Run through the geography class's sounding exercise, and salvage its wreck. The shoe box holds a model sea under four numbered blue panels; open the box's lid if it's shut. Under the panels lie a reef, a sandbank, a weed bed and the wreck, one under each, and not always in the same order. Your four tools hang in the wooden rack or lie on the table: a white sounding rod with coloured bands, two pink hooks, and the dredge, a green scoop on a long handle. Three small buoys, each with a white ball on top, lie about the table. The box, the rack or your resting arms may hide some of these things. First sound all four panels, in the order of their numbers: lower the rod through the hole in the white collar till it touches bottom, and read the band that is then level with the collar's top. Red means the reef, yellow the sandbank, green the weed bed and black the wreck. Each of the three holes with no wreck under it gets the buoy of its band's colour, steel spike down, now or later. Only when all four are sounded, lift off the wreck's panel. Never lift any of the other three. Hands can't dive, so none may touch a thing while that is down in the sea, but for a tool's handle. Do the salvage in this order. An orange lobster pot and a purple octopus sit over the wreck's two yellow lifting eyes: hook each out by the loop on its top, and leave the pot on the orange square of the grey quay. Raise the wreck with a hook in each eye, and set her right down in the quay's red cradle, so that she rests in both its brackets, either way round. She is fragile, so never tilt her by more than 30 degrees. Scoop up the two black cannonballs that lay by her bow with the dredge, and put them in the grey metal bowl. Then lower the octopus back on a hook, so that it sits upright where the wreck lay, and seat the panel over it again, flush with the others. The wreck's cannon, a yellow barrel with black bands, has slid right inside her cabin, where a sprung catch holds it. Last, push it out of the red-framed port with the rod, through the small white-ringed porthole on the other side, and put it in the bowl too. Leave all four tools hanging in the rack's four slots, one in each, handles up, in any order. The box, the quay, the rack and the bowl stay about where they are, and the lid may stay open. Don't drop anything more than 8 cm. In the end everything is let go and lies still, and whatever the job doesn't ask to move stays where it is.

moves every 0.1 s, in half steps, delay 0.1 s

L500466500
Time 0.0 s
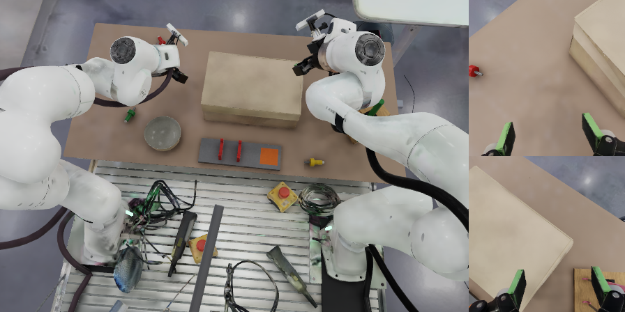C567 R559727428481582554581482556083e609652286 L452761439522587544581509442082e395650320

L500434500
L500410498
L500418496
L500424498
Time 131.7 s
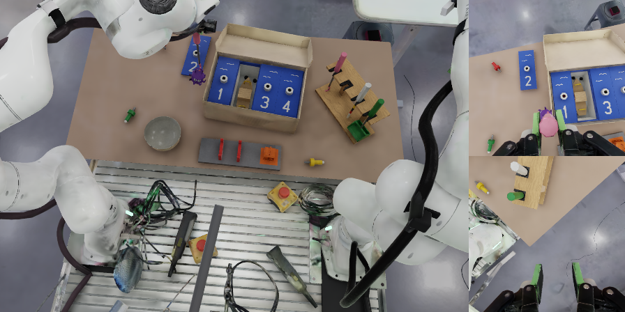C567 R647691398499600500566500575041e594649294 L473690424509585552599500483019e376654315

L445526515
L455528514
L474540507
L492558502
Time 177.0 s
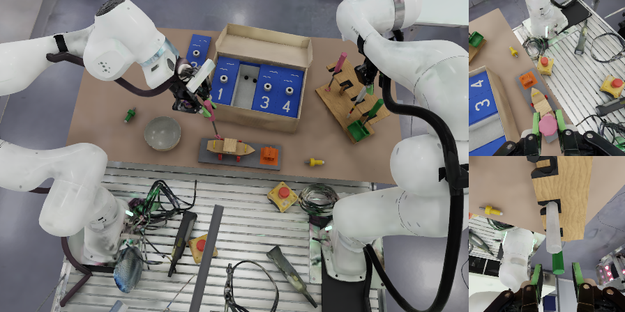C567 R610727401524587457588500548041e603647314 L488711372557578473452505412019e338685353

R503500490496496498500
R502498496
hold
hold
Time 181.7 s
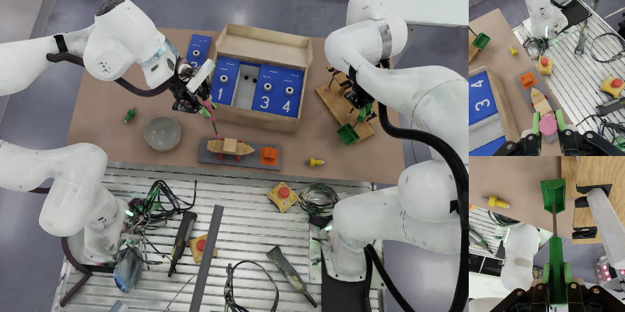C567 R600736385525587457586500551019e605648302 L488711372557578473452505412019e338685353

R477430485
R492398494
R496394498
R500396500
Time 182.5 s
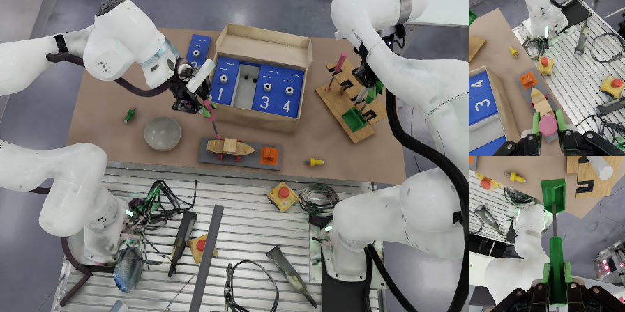C567 R598698384525587458586500550019e605648301 L488711372557578473452505412019e338685353

R500394502
R500392502
R502392502
R502436502
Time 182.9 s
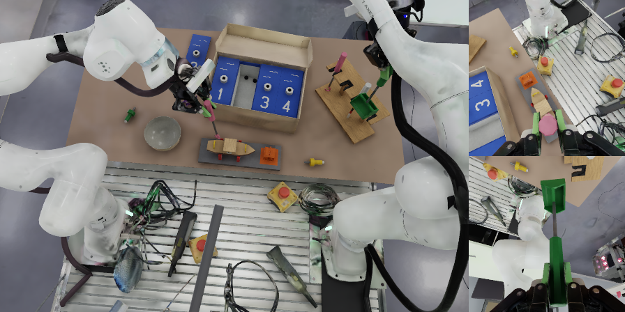C567 R598677384525587458586500550019e604647306 L488711372557578473452505412019e338685353

R500478502
R500508502
hold
hold
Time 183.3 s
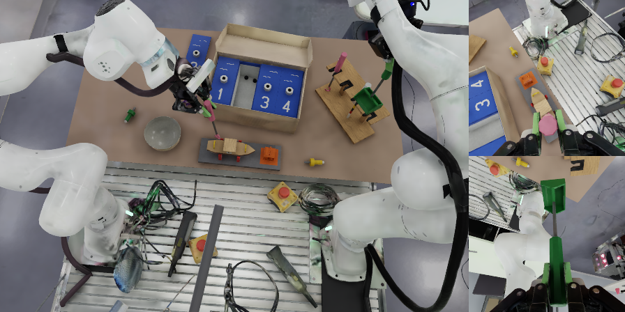C567 R598674384525587457586500550019e603647310 L488711372557578473452505412019e338685353

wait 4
R498500500e500500502
R494504506502504498490e500500502
R489510513504506498490e498500504
R481518521508510500490e498500504
R473522525510512501490e500500502
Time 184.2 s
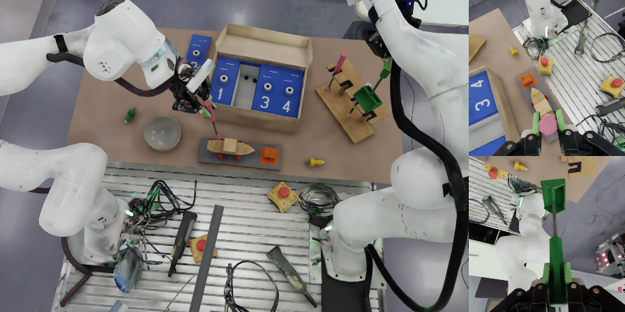C567 R596676386525587458589497546019e602647310 L488711372557578473452505412019e338685353

R468528530512516501490e500500502
R462532534514518499490e498500504
R456536538514522499490e498500504
R450538539516526501490e498500504
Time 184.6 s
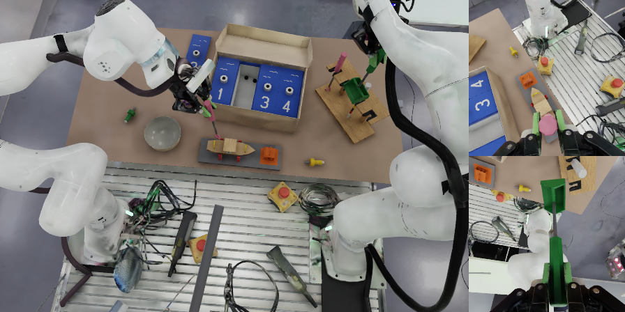C567 R589681393521591464594492534019e602647311 L488711372557578473452505412019e338685353

R444540541516528503490e498500506
R440542541516532503490e498500504
R434542542516534505490e498500506
R430542544516538507490e498500508
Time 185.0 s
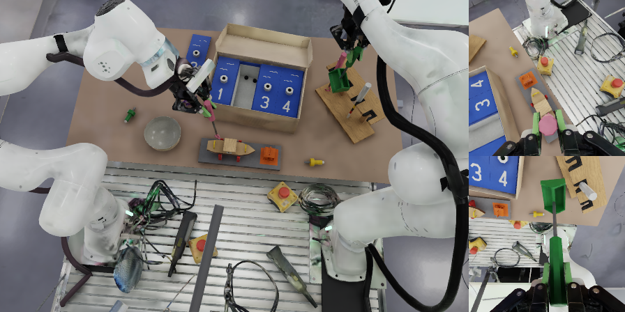C567 R575690403510596473599491506019e601647313 L488711372557578473452505412019e338685353

R428542544516542507490e498500506
R424542542513544509490e496500508
R422540542511546509490e495500510
R422538540511548511490e497500510
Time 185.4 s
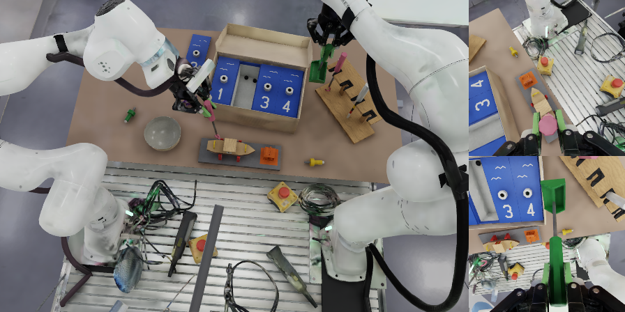C567 R561698411499598479597496477019e601647315 L488711372557578473452505412019e338685353

R422534538509550512490e496500506
R422534534507552514490e496500506
R426532536503552514490e497500510
R426530536503552516490e496500508
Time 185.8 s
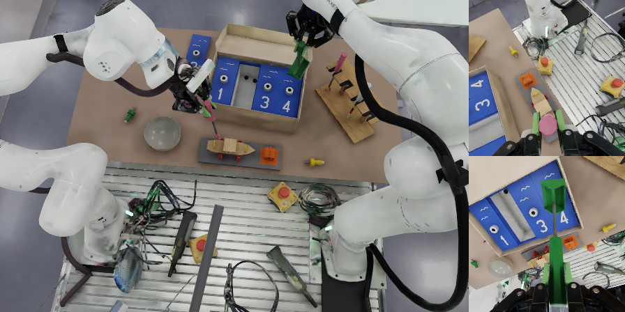C567 R545704419484598487582506443019e600647317 L488711372557578473452505412019e338685353

R430528532499554516490e496500508
R436524531497554516490e496500506
R439522529495552516490e494500508
R441520529495552516490e494500506
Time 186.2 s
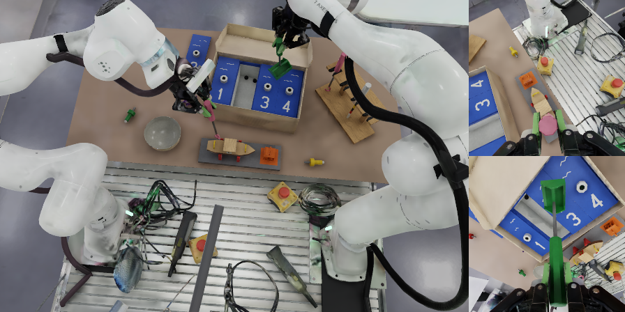C567 R530710426468595495548512413019e599648319 L488711372557578473452505412019e338685353

R449520527493550514490e496500504
R453518524493546514490e496500506
R459516524493544514490e496500506
R465514522491542515490e498500504
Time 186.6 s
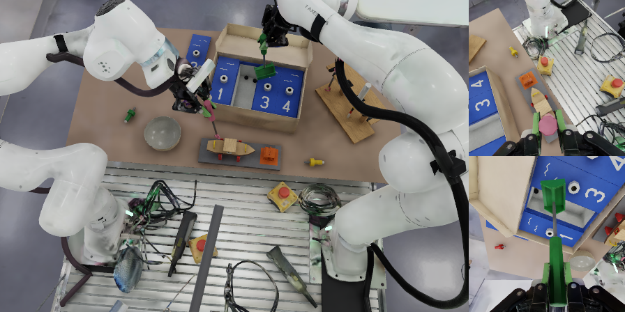C567 R521713431460592501519510402019e598648321 L488711372557578473452505412019e338685353

R471514520491538513490e498500504
R473512519493534512490e496500504
R479510517493530510490e498500502
R485508511494526508490e500500500
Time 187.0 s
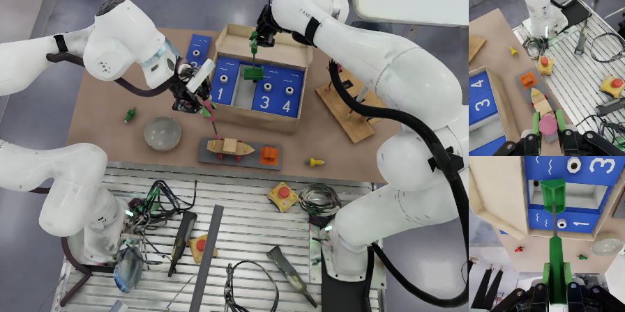C567 R515716434453588506493503400019e597648322 L488711372557578473452505412019e338685353

R489506511494520506490e500500500
R492506508496516506490e500500500
R496502506498510504490e500500500
Re500500498
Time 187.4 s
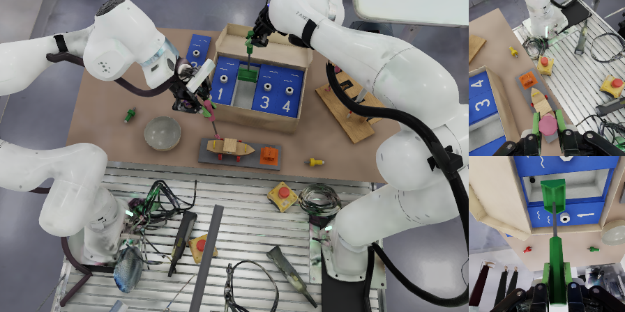C567 R514717436451587509482500402019e597648322 L488711372557578473452505412019e338685353

hold
hold
hold
hold
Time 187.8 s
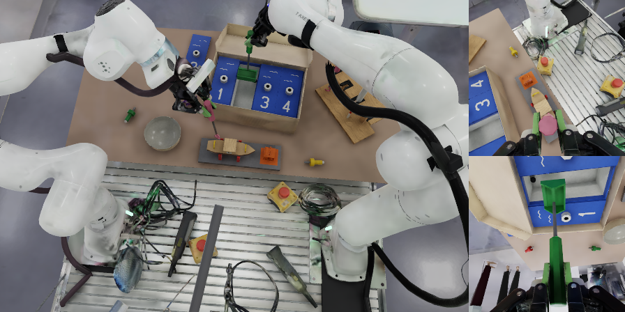C567 R514716436451587509482500402019e596648322 L488711372557578473452505412019e338685353

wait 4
R500506500
R500512502
R500512504
R498512504
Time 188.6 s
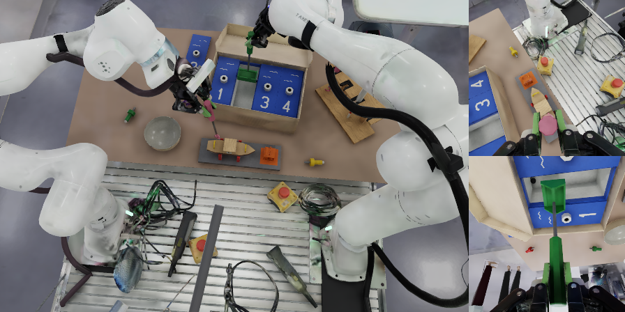C567 R514718436451587509481500402019e597648322 L488711372557578473452505412019e338685353

R498512504500498502490
R500512502
R500512502
R500512502
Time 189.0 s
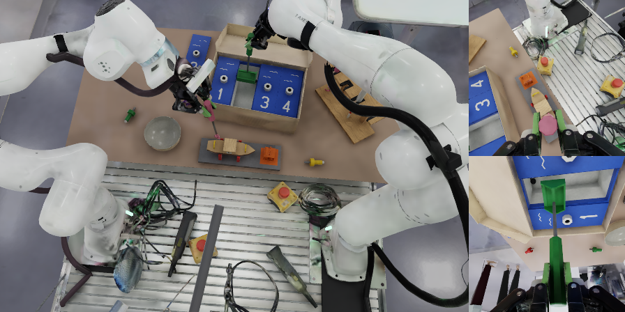C567 R514720436450586509482500402019e596648323 L488711372557578473452505412019e338685353

R498512502
R498514502
R498514502
R498512500
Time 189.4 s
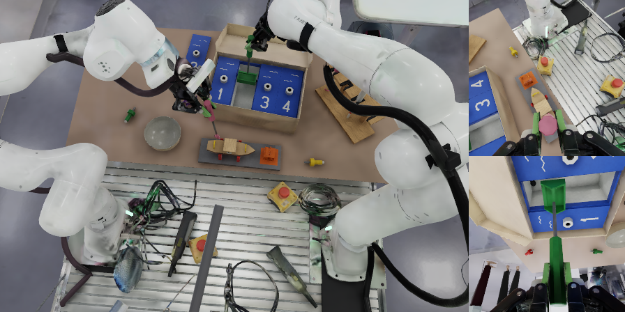C567 R514723436450586509482500402019e596648323 L488711372557578473452505412019e338685353

R498506502
hold
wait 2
R498516502
R498534502
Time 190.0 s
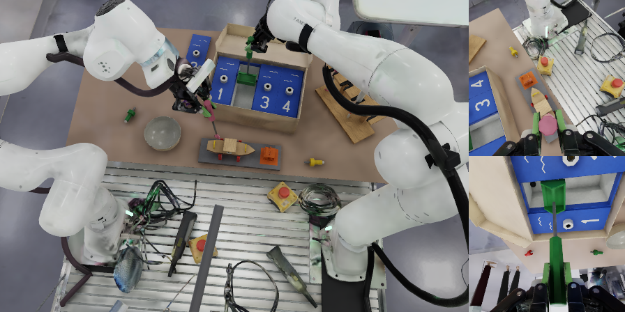C567 R514724436450586509482500402019e596648324 L488711372557578473452505412019e338685353

R498546502
R498542500502500498490
R500534500
R500530500
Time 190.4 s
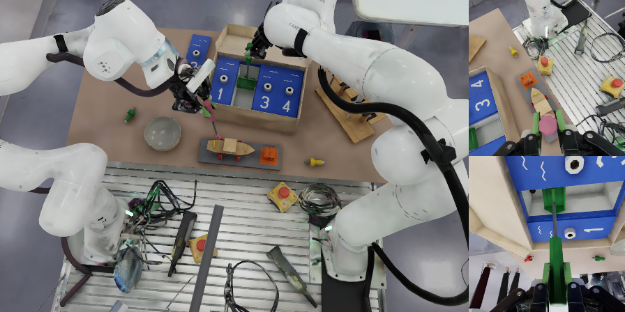C567 R513733436451587509482501402019e595649325 L488711372557578473452505412019e338685353

R500526500
R498514500
R498512500
R500512500
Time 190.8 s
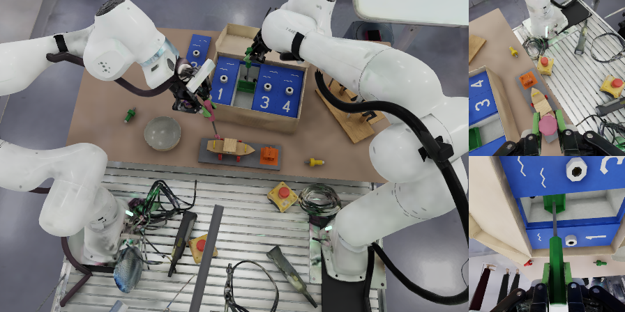C567 R514737436451587509482501402019e594649326 L488711372557578473452505412019e338685353

R500516500
R498516500
R498514500
R498514500
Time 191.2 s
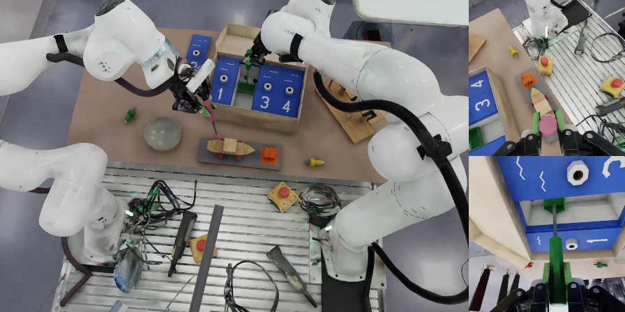C567 R514740437451587509482501402019e594649327 L488711372557578473452505412019e338685353

R500506500
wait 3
R500504500
R500508500
R500512500
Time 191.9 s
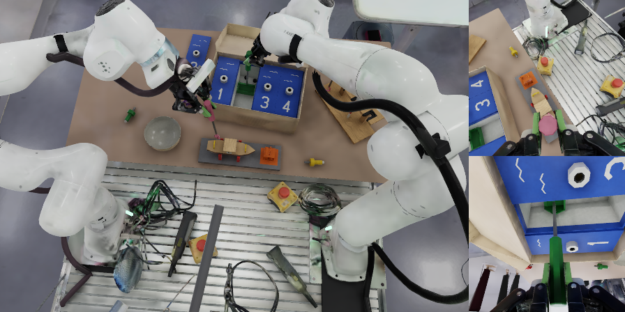C567 R514741436451587509482501402019e593649328 L488711372557578473452505412019e338685353

R498514500
R498512498
R500512498
R500506500
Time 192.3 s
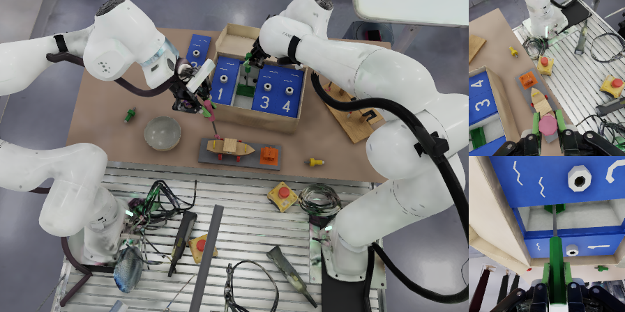C567 R513743436451587510482501402019e593650328 L488711372557578473452505412019e338685353

R500504500
R500504500
R500504500
R500504500
R500504500
R500504500
R500500500
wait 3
R502500506
R505498510
R505498520
R507498526
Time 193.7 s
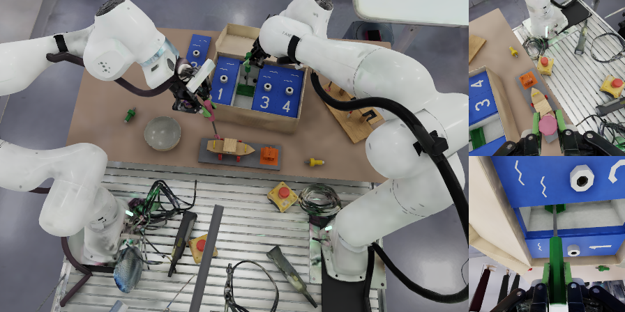C567 R514743438451587510482501402019e592650329 L488711372557578474452505412019e338685353

R507498528
R507498526
R505498522
R505498522
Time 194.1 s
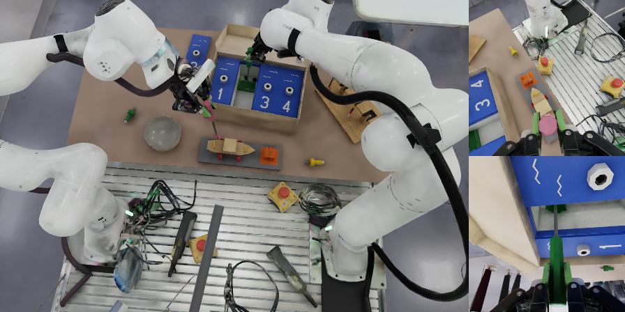C567 R515743443451587510482501402019e591651333 L488711372557578474452505412019e338685353

R505498520
R507498518
R504498502504500498490
R499498486510500497490
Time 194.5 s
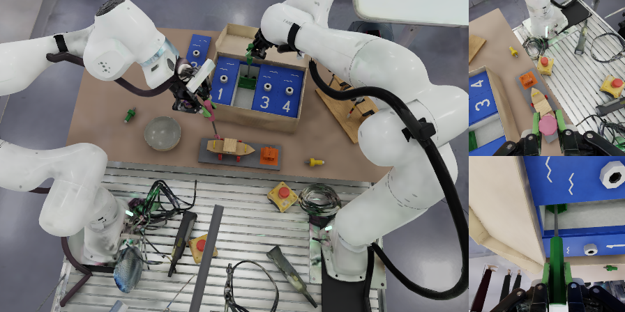C567 R515743446451587510483501402019e591651333 L488711372557578474452505412019e338685353

R497498476516500497490
R499496474516500497490
R499498478514500497490
R499498478514502497490
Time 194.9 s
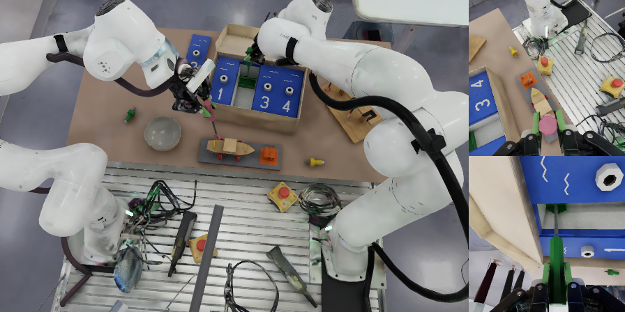C567 R514743441453586519483512402019e593650328 L488711372557578474452505412019e338685353

R499498478514502497490
R499496476514500497490
R499492478512500497490
R501490480510500497490
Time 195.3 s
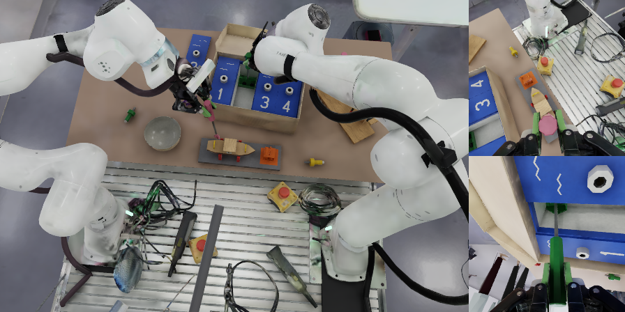C567 R513743437455585527483522404019e594649323 L488711372557578474452505412019e338685353

R499480484506502500490
R499472490
R502456494
R502448494
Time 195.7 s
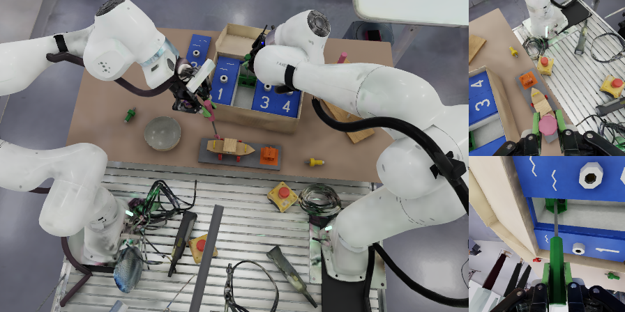C567 R513737435455584530483525405019e597648318 L488711372557578474452505412019e338685353

R502436496
R502434498
R502434498
R502434498
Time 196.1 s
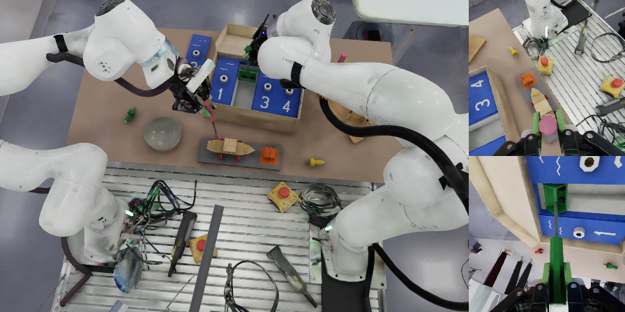C567 R513726434455584530483525405019e599647315 L488711372557578474452505412019e338685353

R502434498
R502432498
R504434498
R504434498
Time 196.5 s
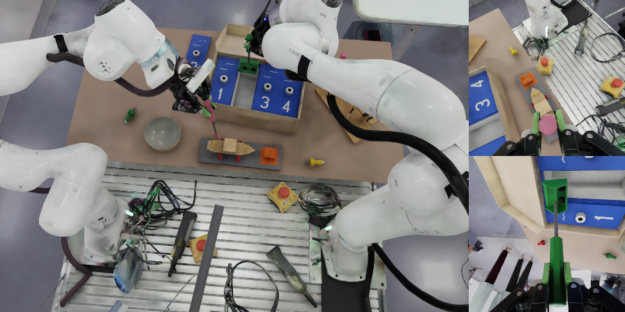C567 R513713434455584530483525405019e600647312 L488711372557578474452505412019e338685353

R504460498
R502484500
hold
R502496502
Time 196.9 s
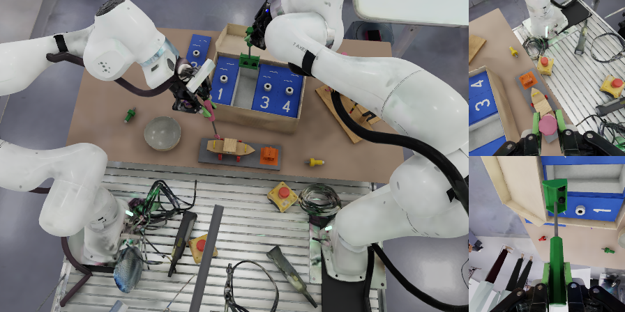C567 R513709434455584529483524404019e600647311 L488711372557578474452505412019e338685353

R502494500
R502494500
R502496500
hold
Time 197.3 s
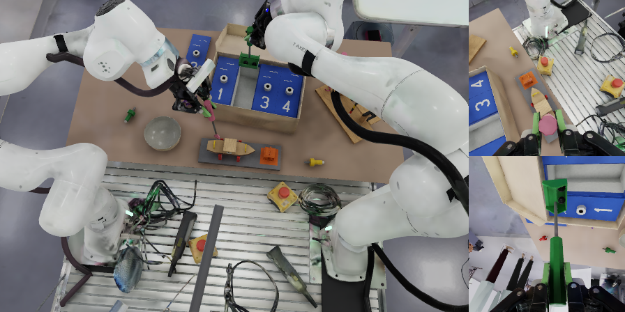C567 R513708434455584530483525405019e600647311 L488711372557578474452505412019e338685352

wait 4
L498500506e500498498
L493494522500488502490e499492484
L482486545500474506490e498482464
L471478566503460510490e499470440
L462474578503450512490e504462422
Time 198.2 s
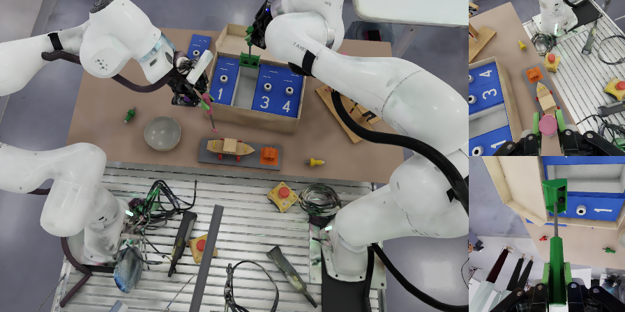C567 R513708434455584530483524405019e600647311 L485709381559579483468503405019e338682346

L453470589501442512490e511458411
L445466593501434512490e519456403
L437462597501426512490e533452398
L431462596501422512490e545450398
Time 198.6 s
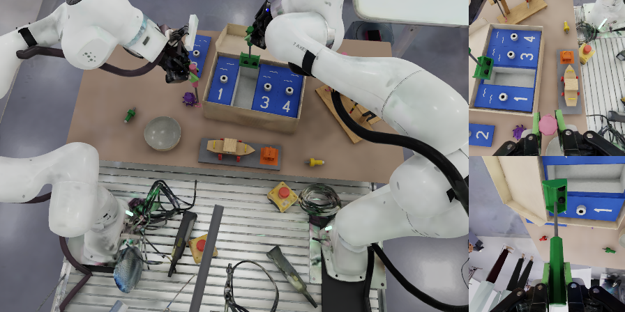C567 R513708434455584530483524405019e600647311 L474701400553584510516502401019e342674328

L427464594500420508490e559452401
L425466590500420506490e569454408
L424470586502420506490e580456420
L424474582502420504490e589458433
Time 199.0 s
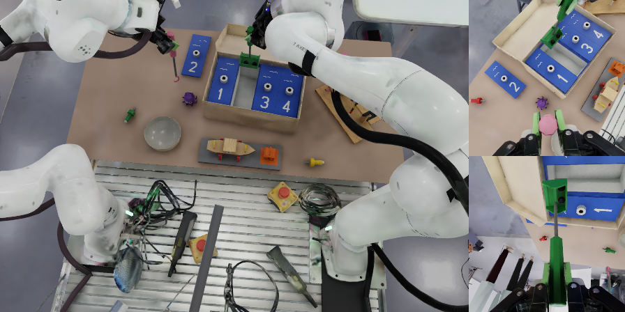C567 R513708434455584530483524405019e600647311 L457694420535586537569503428019e354665310

L426478576502422502490e591464447
L428484570502428500490e590468461
L433490564502434500490e587472475
L439496557502440498490e579476488
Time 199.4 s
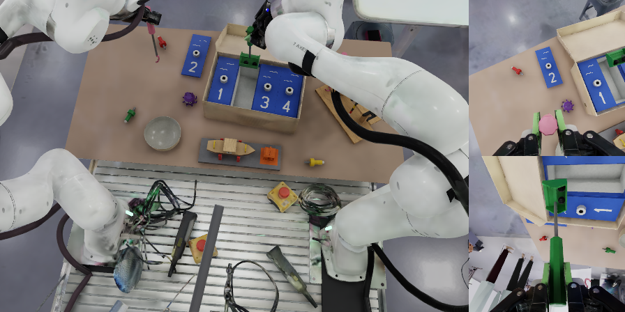C567 R513708434455584530483524405019e600647311 L442691434511586551596503474019e371658301

L445500551504446498490e570480496
L450500545504454498490e558486501
L462502534504464498490e548488505
L471502526502474498490e534492506
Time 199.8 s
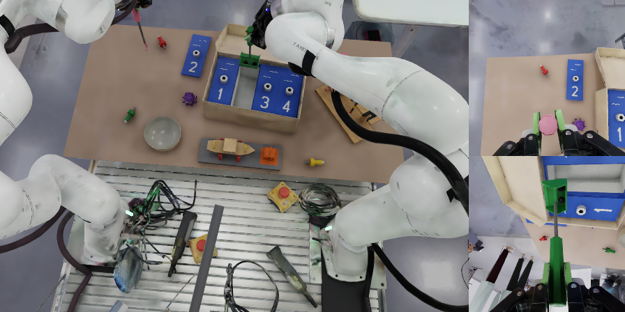C567 R513708434455584530483524405019e600647311 L431691444495584554600501508019e383655300

L483502515502486500490e520496503
L494500506e508498504
hold
hold
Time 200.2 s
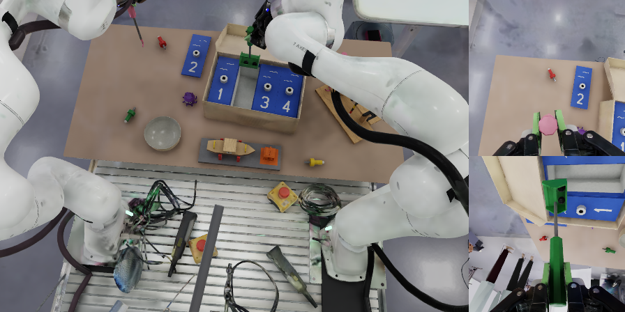C567 R513708434455584530483524405019e601647310 L429691445492584554599500514019e386654301

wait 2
R496458496
R494416492
R474426471500496498490
R458474456500494498490
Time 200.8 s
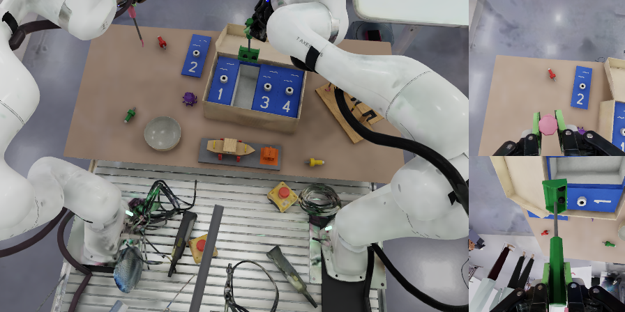C567 R512695431455584529484525404019e601647309 L429691445492584554599500514019e386654301

R452508460
R456510462502496502490
R460514458
R452522454500494500490
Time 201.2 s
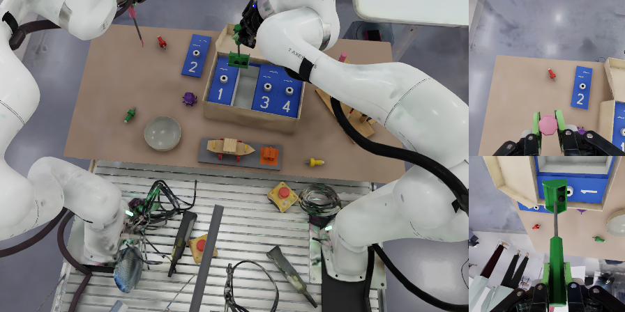C567 R502698422454584528487525404019e601647307 L429691445492584554599500514019e386654301

R450522457
R454520458500496502490
R454520458502494502490
R454520456
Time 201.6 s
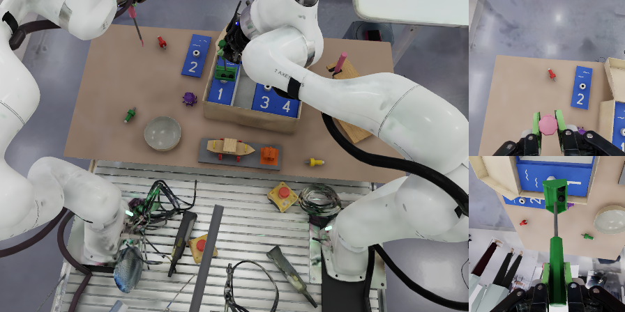C567 R490702412453584526491525404019e600647305 L429691445492584554599500514019e386654301

R454518456502496500490
R454518456502494500490
R452520458
R452522458500496502490
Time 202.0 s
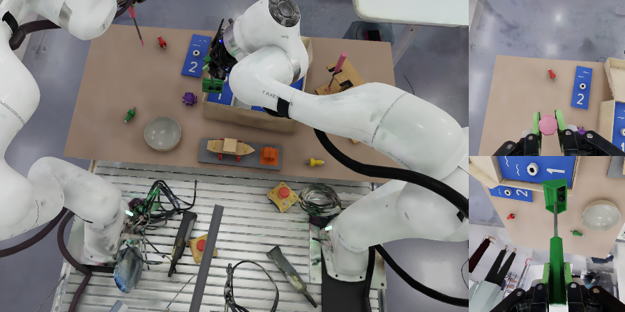C567 R482705404452584525494525403019e599648305 L429691445492584554599500514019e386654301

R452522458500494502490
R452520458
R452520458502496500490
R450520457502494500490
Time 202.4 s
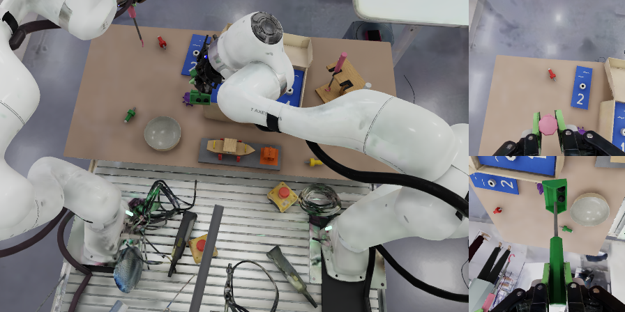C567 R472710394451584523498526403019e597648306 L429691445492584554599500514019e386654301

R452520458
R452520460500496502490
R450520459502494500490
R450518457
